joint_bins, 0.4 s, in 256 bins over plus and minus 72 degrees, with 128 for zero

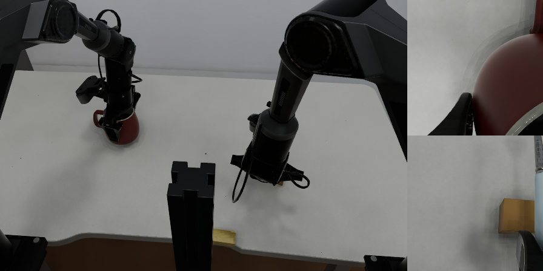R joints 51 131 -43 76 -35 -12, 296 -131 60, 60 -17 -78, -26 -96 0, 12. L joints -11 146 -98 9 48 -99, 439 233 44, 0 11 -99, 98 -18 -2, 91. Camera -214 -17 653, 72 4 -70, 6 -100 0

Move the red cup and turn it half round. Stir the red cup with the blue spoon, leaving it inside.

128 126 128 131 128 124 0 128 127 128 128 129 128 128
